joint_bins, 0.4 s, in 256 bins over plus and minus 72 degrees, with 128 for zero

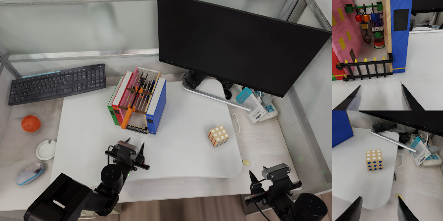R joints -11 13 27 -38 -21 -10, 205 -275 141, 88 20 -42, 22 -97 0, 46. L joints -29 102 18 77 -6 1, 359 124 44, 91 -39 -18, -40 -92 -1, 55. Camera 38 24 851, 49 -2 -87, -4 -100 0

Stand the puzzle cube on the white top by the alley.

128 128 128 128 128 128 135 109 130 149 99 142 134 238
